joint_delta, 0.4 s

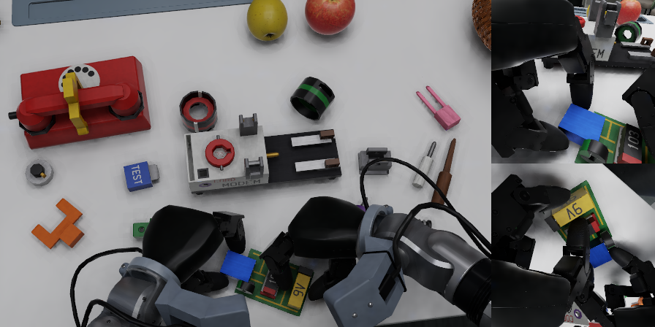R joints -18 -40 51 7 -25 -22 12, 159 -46 23, -46 22 -86, 42 91 1, 22, tips 5 69 127, 3 98 122, -41 42 60. L joints 4 33 -35 -7 43 4 5, 195 39 15, -12 -40 -91, -82 56 -14, 30, tips 5 -65 119, 1 -109 126, -40 -49 61. Camera 54 30 776, 34 -3 -94, -8 -100 0

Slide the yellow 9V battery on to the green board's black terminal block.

R511466473424532544529510t500499500i500501500 L500500500500500500500484t500500500i500500500
